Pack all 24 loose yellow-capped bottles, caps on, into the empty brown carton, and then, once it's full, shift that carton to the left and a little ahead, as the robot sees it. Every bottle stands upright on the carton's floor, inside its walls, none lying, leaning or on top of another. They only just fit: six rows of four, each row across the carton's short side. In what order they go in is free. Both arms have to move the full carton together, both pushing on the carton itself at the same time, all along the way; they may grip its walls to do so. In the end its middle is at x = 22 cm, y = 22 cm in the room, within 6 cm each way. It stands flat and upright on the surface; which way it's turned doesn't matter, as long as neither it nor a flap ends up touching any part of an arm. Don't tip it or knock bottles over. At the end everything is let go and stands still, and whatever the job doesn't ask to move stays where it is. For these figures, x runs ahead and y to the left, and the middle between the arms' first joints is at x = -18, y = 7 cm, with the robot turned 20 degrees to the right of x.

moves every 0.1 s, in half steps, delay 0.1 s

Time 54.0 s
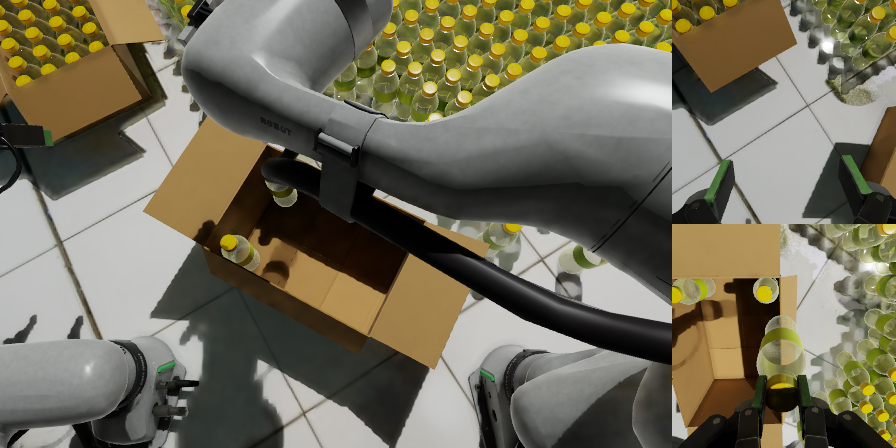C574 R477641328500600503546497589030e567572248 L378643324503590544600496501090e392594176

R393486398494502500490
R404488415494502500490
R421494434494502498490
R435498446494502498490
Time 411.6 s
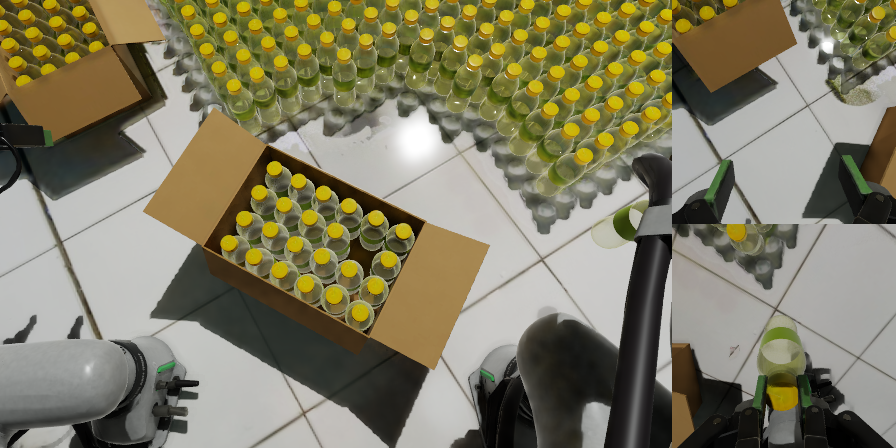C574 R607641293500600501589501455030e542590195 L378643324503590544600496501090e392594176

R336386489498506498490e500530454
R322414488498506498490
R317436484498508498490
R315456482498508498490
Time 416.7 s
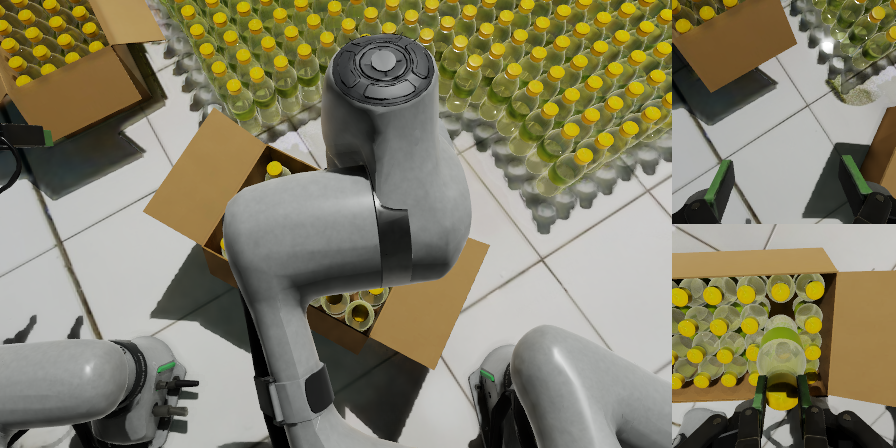C574 R504655292500600499587500451030e535609180 L378643324503590544600496501090e392594176

R506612504
R506610504e497526484
R508608502e499522486
R504610498500494500490
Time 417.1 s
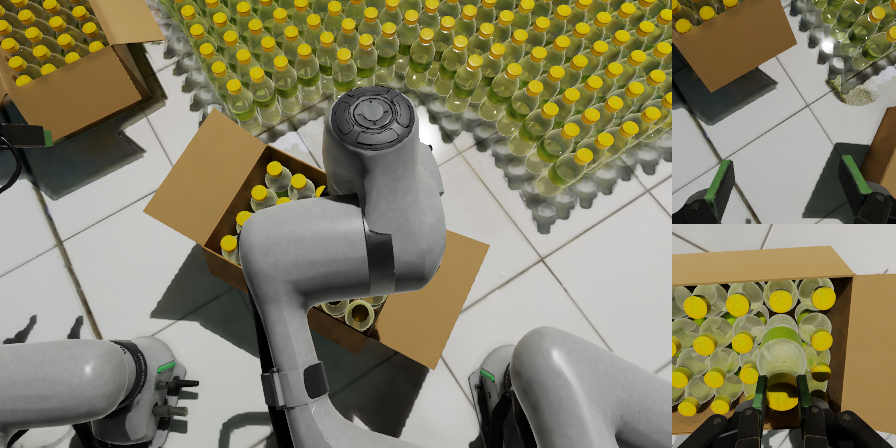C574 R505671293501600500586499450030e534613178 L378643324503590544600496501090e392594176

R502606496498492500490
R502600498498492500490
R502584498498492500490
R502570498498494500490
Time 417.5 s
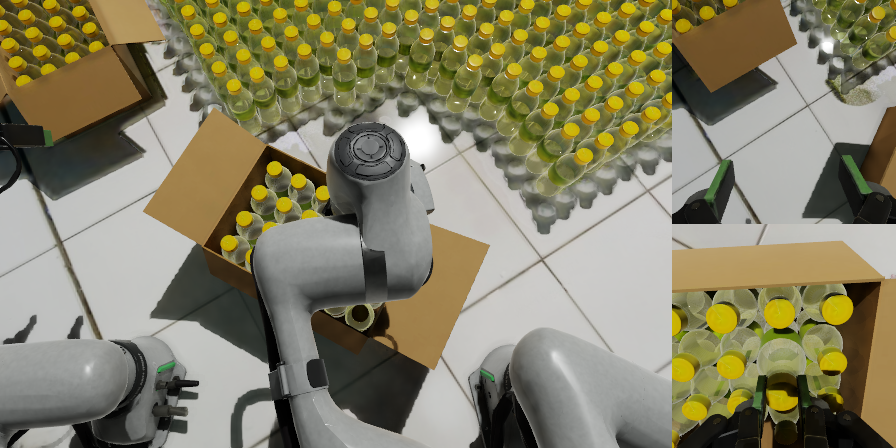C574 R505685293501600500587499450030e533615177 L378643324503590544600496501090e392594176

R502554498498494500490
R500544498500494500490
R500536498498492500490
R500534498498492500490
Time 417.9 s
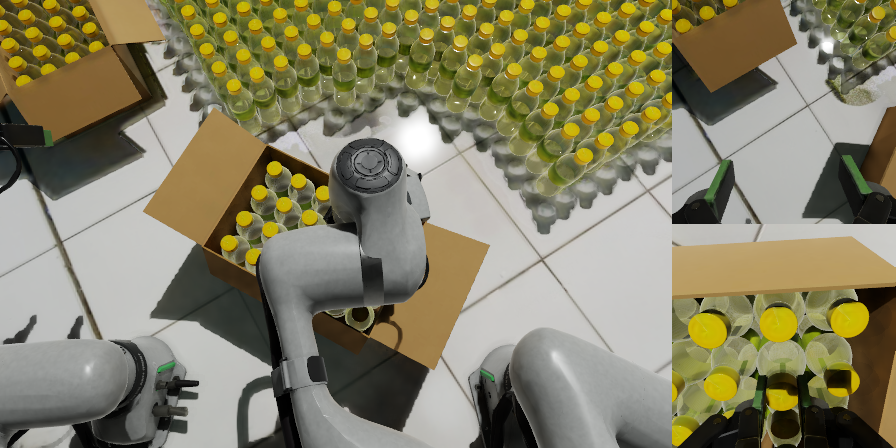C574 R505691293501600500587500450030e533617176 L378643324503590544600496501090e392594176

R502526498498492500490
R502520498498494500490
R500516498498494500490
R500512498498494500490
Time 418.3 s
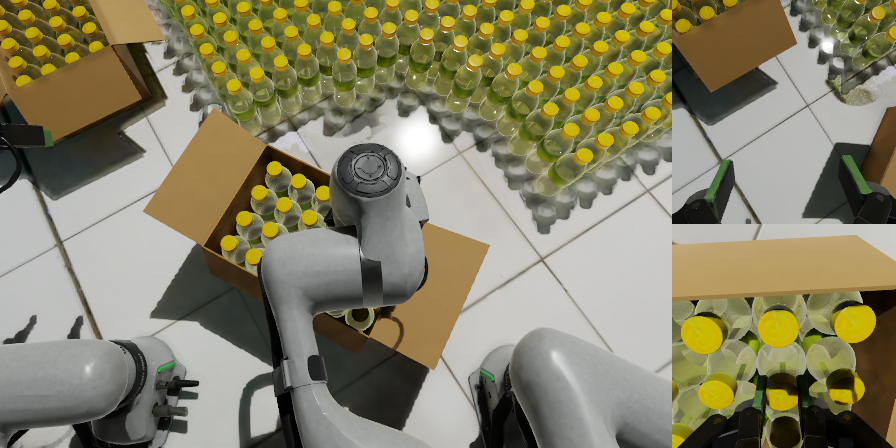C574 R505693293501600500587500450030e533617176 L378643324503590544600496501090e392594176

R500512498498494500490
R500512498498494500490
R500512498498494500490
R500512498498494500490
R500512498
R500508498
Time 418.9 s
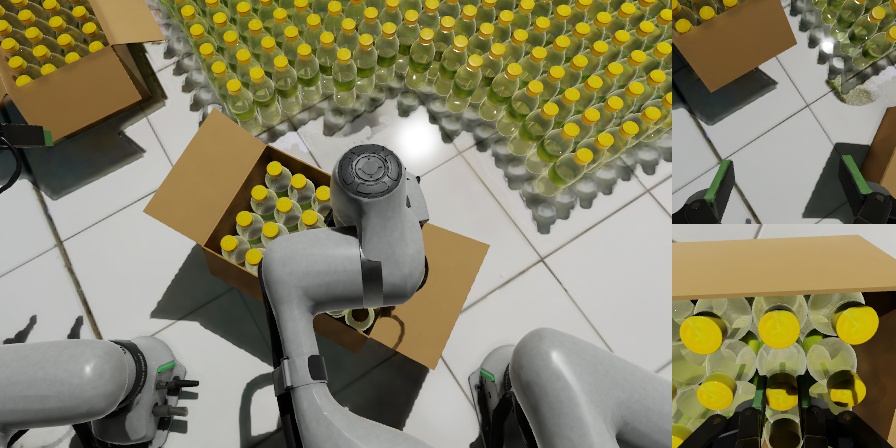C574 R505694292500600500587500452030e533617176 L378643324503590544600496501090e392594176

R500504500
R500504498
R500504498
R500504498498498500515 L516504495500500500460
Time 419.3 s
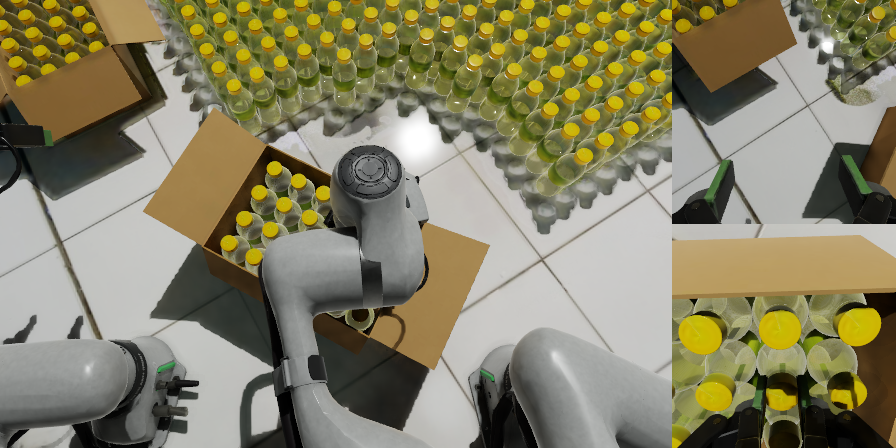C574 R505694292500600500588500452030e533617176 L378643324503590544600496501090e393595176

R500502498498498500515 L533506490500500500460
R502482498498498500515 L571514480498502500460
R502462498498500500509 L608520468498502500460
R502436498498478498500 L645528456490512501462
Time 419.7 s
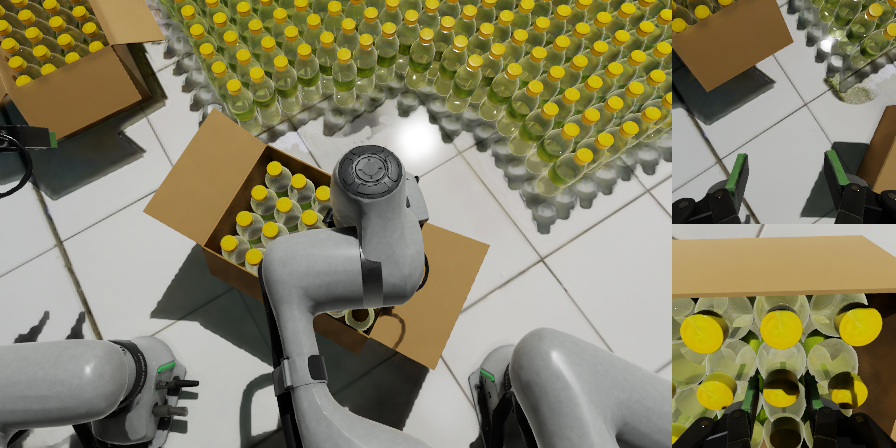C574 R505693293500600501588501452045e533617176 L382644324502590544600497500064e392595176

R504418494498454496500 L665532445482520503472
R510420497496432496500 L674536439474532507481
R516428499494420496500 L675536441466538508490
R526448505492414496500 L673538445459542510500
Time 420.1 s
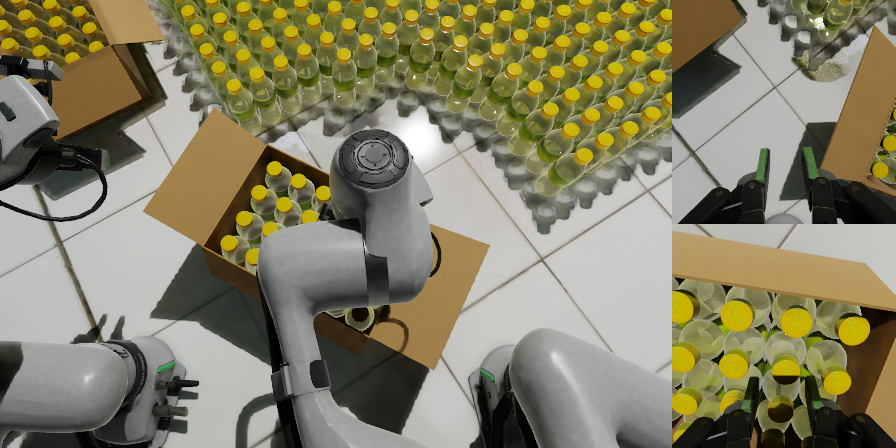C574 R505681295500600504598501479045e535614177 L409650315504594533599501485031e387595176

R531460512490410495500 L673538451455544512500
R537474520490410495500e536408544 L656556462455540512500
R537482528492408498500e541404550 L640572469457536512500
R536492532492408498500 L599588481464530508500
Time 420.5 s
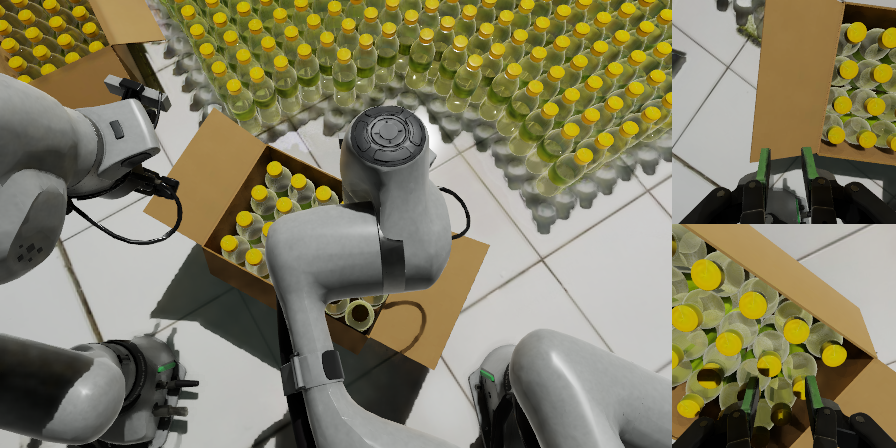C574 R510676298501600504597498524045e537607180 L431658307502599515593503463031e383587186

R536498532492406500500 L567596490470524506500
R540504534492406500500 L538588500478516503500
R544508536492406500500 L524578505486512499500
R546516539494412500500 L516558505492508498500
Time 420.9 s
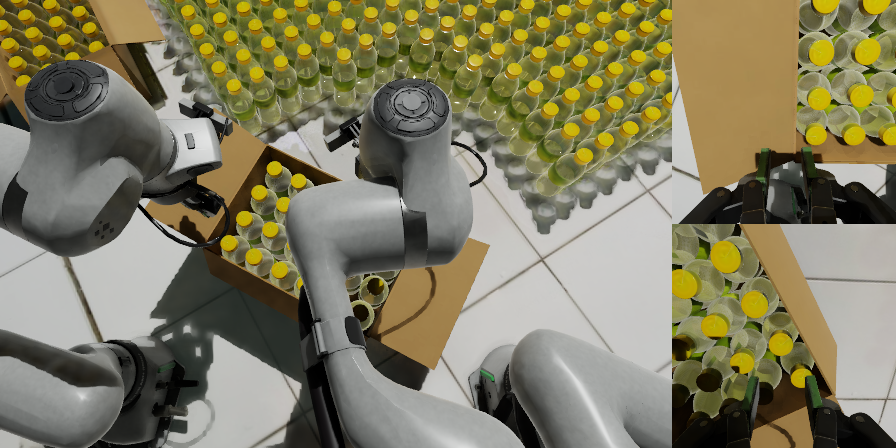C574 R516675304501600503575498566045e541597186 L438671305499600502589502455031e385578199

R546524541494418500500 L512546503496506496500
R536528530494444500500 L510528499
R525532519494466500500e531448548 L510516499
R515522511496484498500e526462533 L510508499
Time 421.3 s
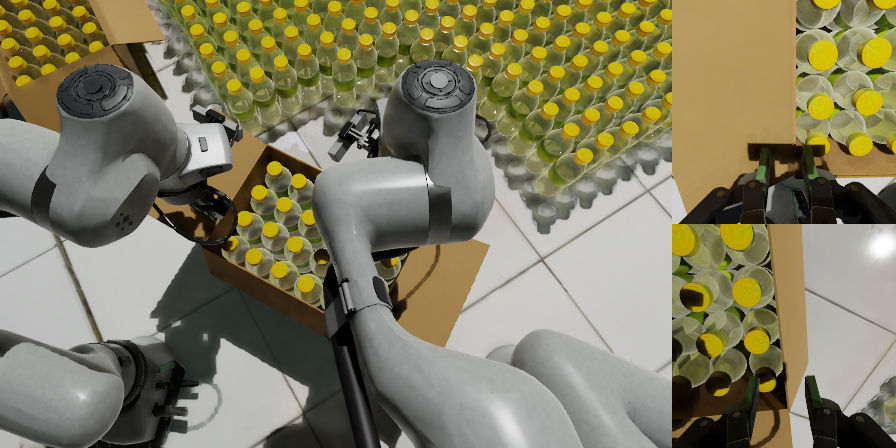C574 R521678309500600502552499585045e544591191 L439676306498600499589501454031e386575203

R510514507498490498500 L508506498
R508508502498494498500 L508506498
R506506500 L508506498
R508504500 L508506498
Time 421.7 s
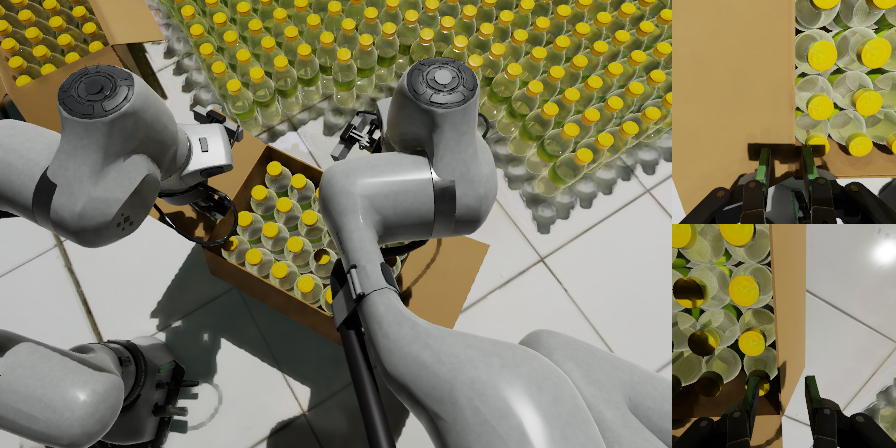C574 R521679310499600500549500587045e546588194 L439676306499600499589501454031e386575203

R508502500 L508506498
R510502503 L506506498
R510502503 L502506498
R510502503
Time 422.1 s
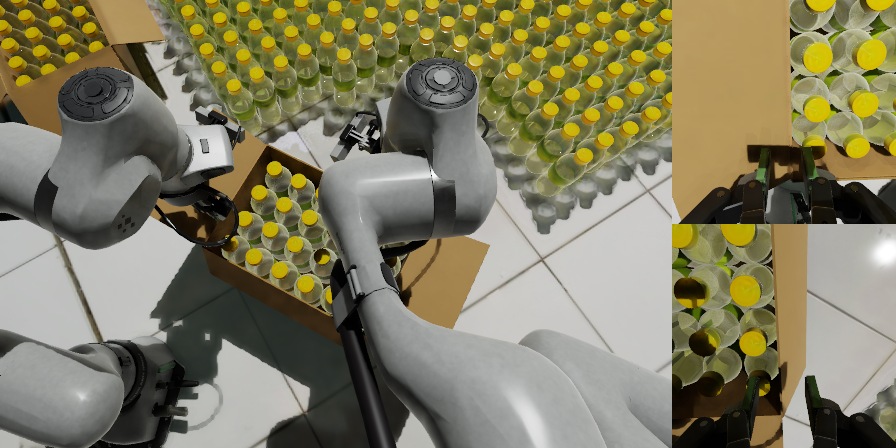C574 R521679309499600500549500587045e546587194 L440676306500600500588500453031e386575203

R510502503
R510502503
R506502500
R504504500
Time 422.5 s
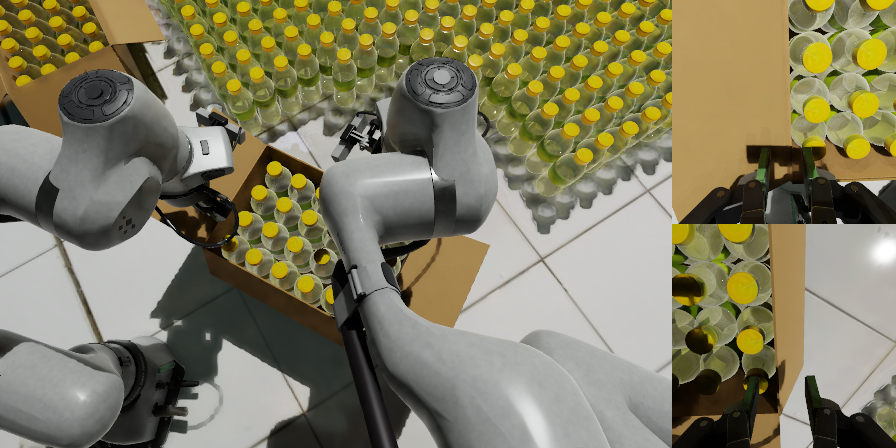C574 R522679310500600500548500588045e546587195 L440677305500600500588500452031e386575203

hold
hold
hold
hold
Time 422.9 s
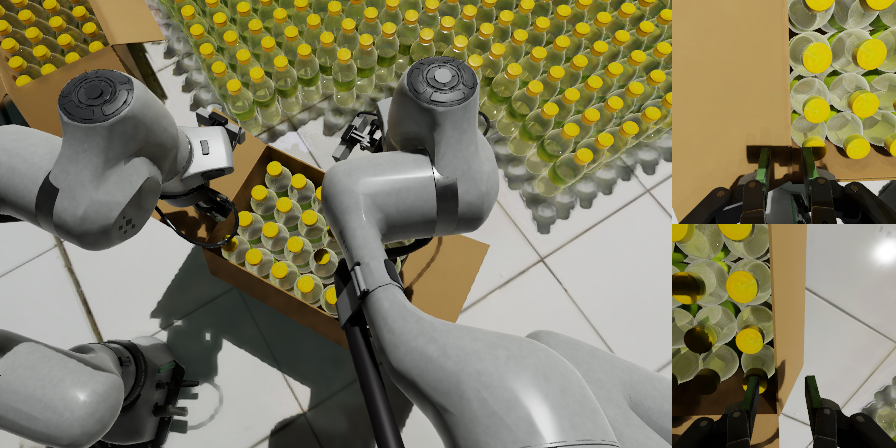C574 R522680310500600500547500588045e547586196 L440677305500600500588500452031e386575203

hold
R500510500500500498487 L500508500
R500522500500500500487 L500520502
R500538500500500500489 L500530502
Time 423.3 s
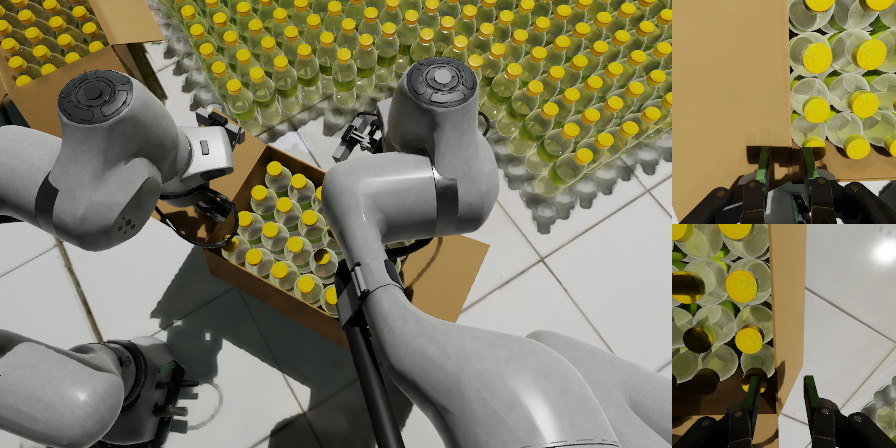C574 R523680310500600500547500588038e547586196 L440677306500600500588500453031e386575203

R498552500 L500536502
R496556500 L502540502
R492556500 L502542504
R492546502 L504542504
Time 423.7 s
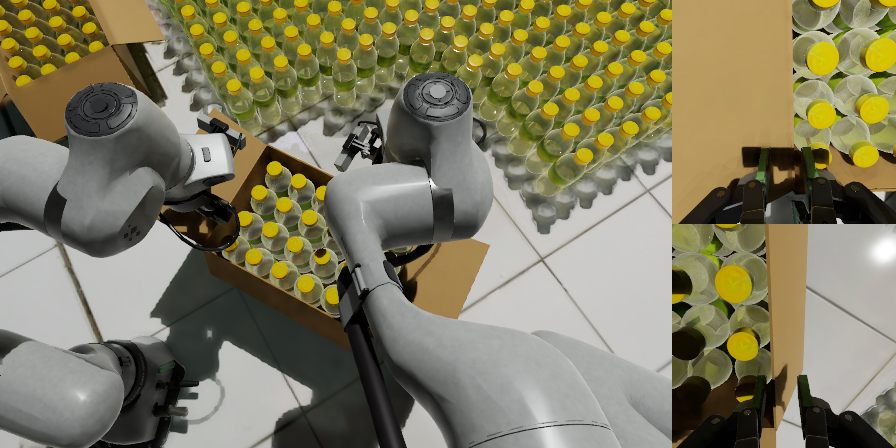C574 R523686310501600500546499589032e548585197 L439681306501600501588500453031e387575204

R492536504 L504544502
R494524506 L504544502
R494514506 L504546500
R494508506 L504542500
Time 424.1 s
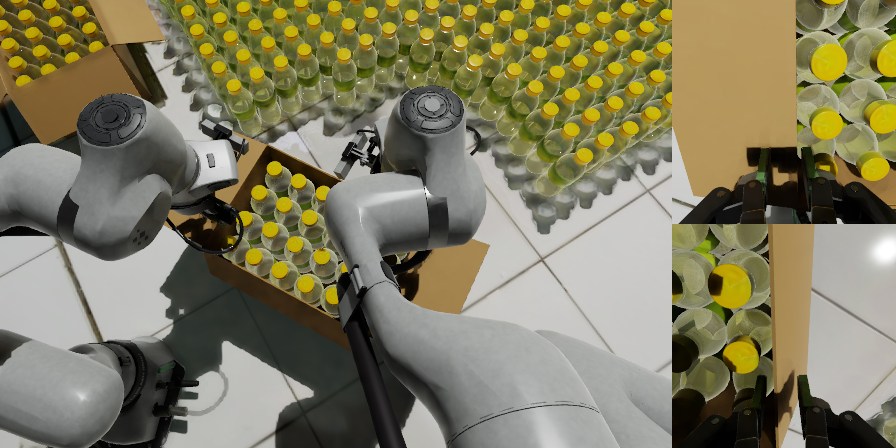C574 R523691309501600500546499589032e548584199 L439687306501600502588500453031e388574207

R494506506 L504540500
R494506506 L504530500
R494506506 L504520500
R496504506 L504512500
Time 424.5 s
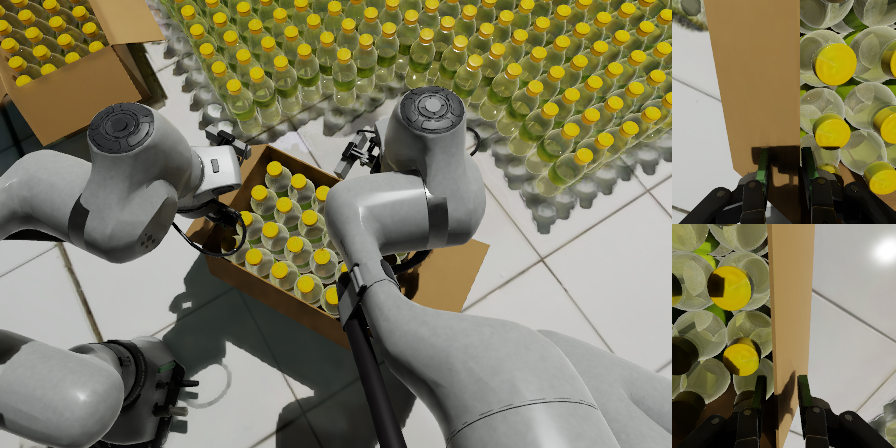C574 R523692309500600500547500588032e547584200 L439691306501600501588500453031e389573209

R498502506 L504510500
R498498504 L504508500
R498496504 L504508500
R496494502 L504508500
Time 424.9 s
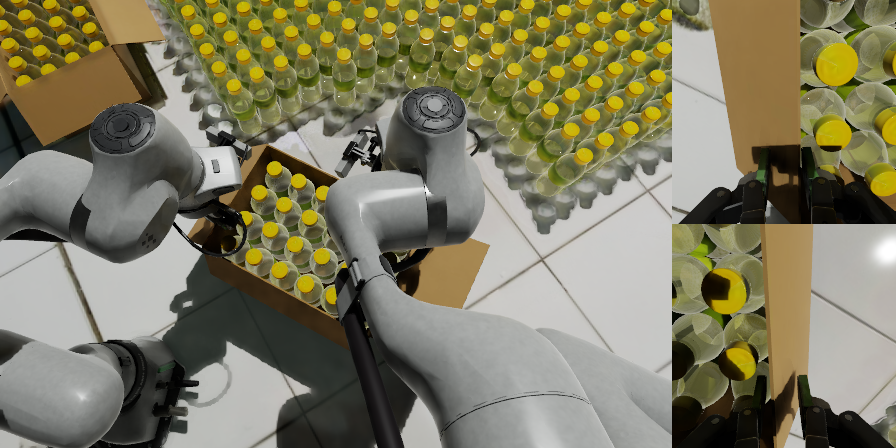C574 R523693310500600500547500588032e546584200 L439691306501600501588500453031e389573210

R496494502 L504508500
R496494502 L504508500
R496494502 L504508500
R496494502 L504506500
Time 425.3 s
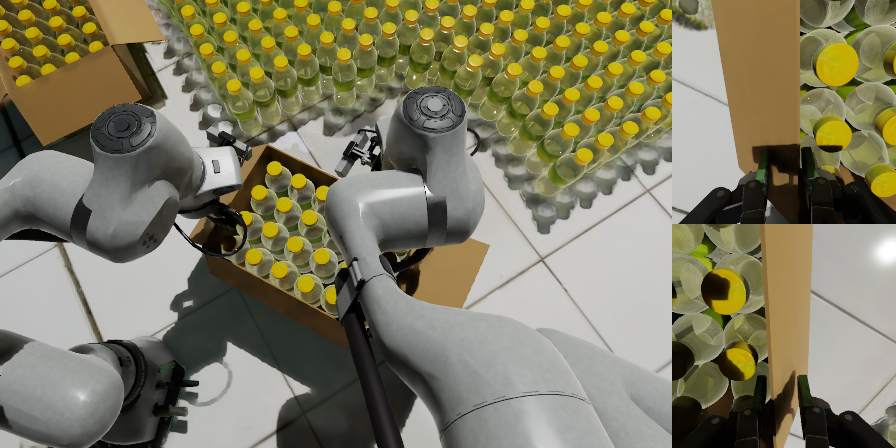C574 R523693310500600500547500588032e546584200 L439691306500600501588500453031e389573210

R498496502 L504502500
hold
L502496502
L502496502
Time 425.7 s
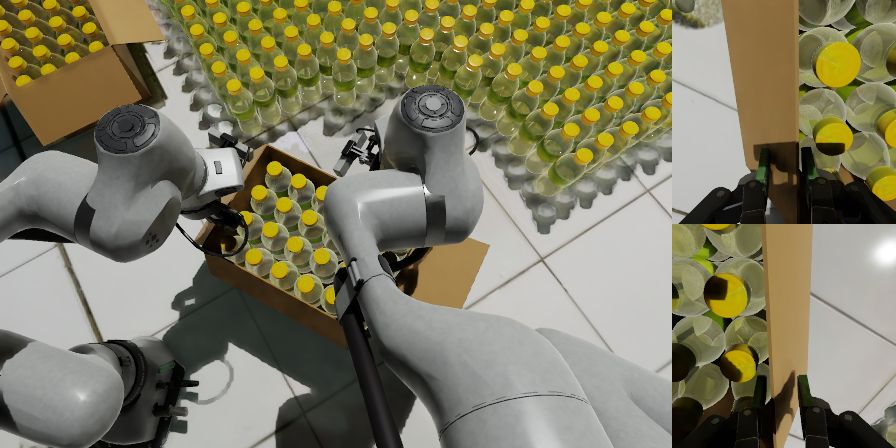C574 R522692310500600500547500588032e546584200 L439692306500600500588500452031e390572211

L502494502
R500498498500500498468 L502494502500500500468
R500498498500500498468 L502494502500500500468
R500498498500500498470 L502494502500500500471
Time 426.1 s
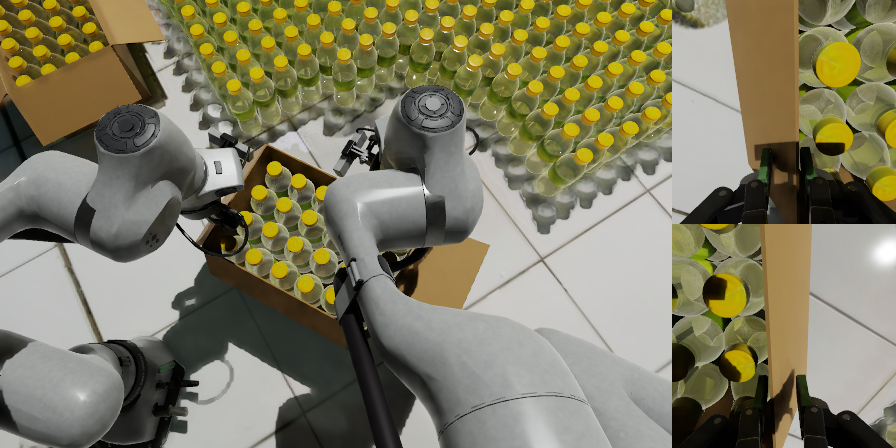C574 R522692310500600500547500588024e546584200 L439692306500600500588500452024e390572211

R502498498500502500480 L502494504500500500480
R504498502502502500490 L496494508502500502489
R504498502502502500491 L494494508502500502491
R504498502502502500491 L494494508502500502491
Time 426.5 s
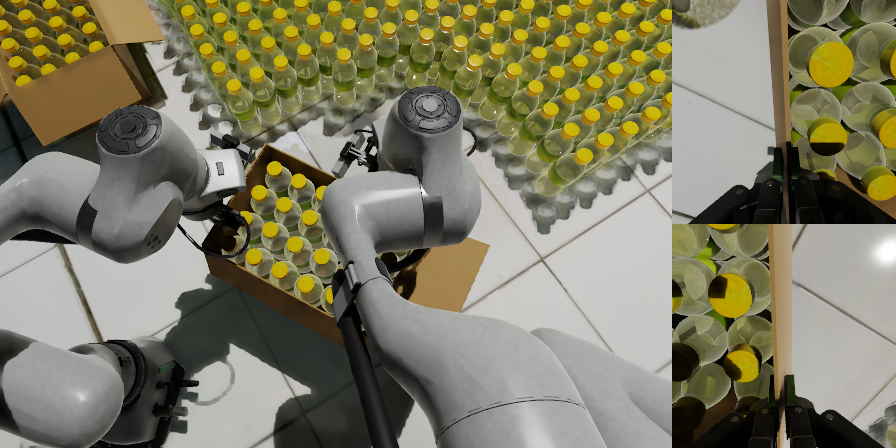C574 R522692309500600500547500588009e546585200 L440693305501600500588499452009e390572211

R504498502502502500491 L494494508502500502491
R504498502 L494494508
R504498502 L494494508
R504498502 L494494508
R504498502 L494494508
R504498502 L494494508
R504498502 L494494508
R504498502 L494494508
R504498502 L494494508
R504498502 L496494508
R504500502 L496494508
R504500502 L496494508
R504500502 L496494508
R504500502 L496494508
R492494502 L492494508
R476490503 L490494507
R464486504 L483492511
R454480508 L479490515
R441476509 L471488518
